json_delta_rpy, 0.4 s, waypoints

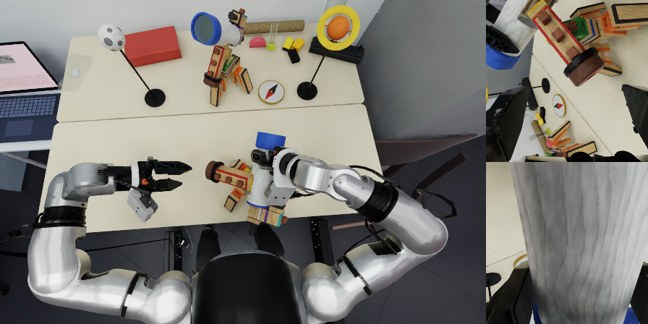R 284 -60 217, 44 35 -83, 4 91 41, 60. L 240 135 231, 10 -84 -54, -26 50 -83, 74. Camera 138 0 703, 27 -1 -96, -5 -100 0

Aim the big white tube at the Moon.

{"right": {"position": {"x": 3.7, "y": 25.7, "z": 23.6}, "rotation": {"roll": -15.9, "pitch": -12.6, "yaw": 20.6}, "grip": 0.58}, "left": {"rotation": {"roll": 0.0, "pitch": -0.1, "yaw": -0.1}}}
